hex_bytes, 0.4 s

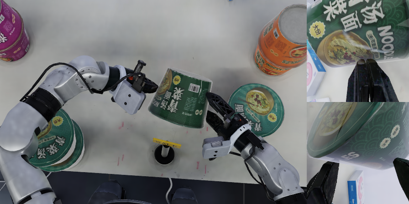R 124 820 219, -62 22 75, -3 -96 26, 66. L 2 811 257, 82 58 0, -45 63 -64, 0. Camera 993, 0 96 27, 100 0 0

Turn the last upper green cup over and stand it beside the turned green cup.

88776792CA74908C332D66F58DE74F7C681927DFFF
